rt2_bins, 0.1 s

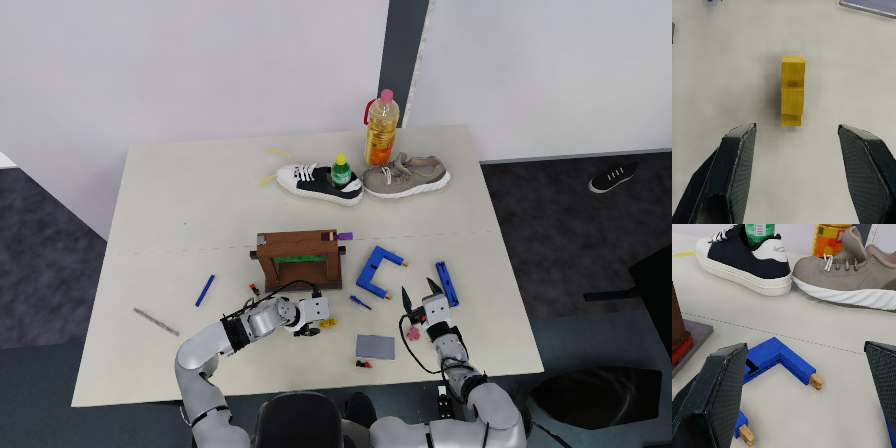R 327 -247 165, 95 25 -16, 27 -96 10, 59. L 283 -10 60, 7 -53 -85, -99 -11 -2, 42. Camera 36 -40 1035, 47 -3 -88, -5 -100 1

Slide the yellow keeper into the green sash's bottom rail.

0 128 128 128 128 128 128 70 128 128 128 128 128 128 125
